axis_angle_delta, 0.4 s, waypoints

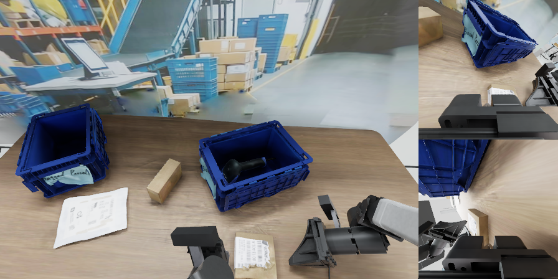R 233 -218 33, 12 81 -57, -9 -56 -82, 0. L 242 -49 45, 77 -36 -53, -13 -90 42, 0. Camera 100 -10 607, 70 1 -71, 1 -100 -1

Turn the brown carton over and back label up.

right position: -0.2 2.3 -1.3; rotation: -0.42 0.49 0.76 1.1
left position: -0.1 -1.0 -2.3; rotation: 0.61 0.48 0.63 1.2
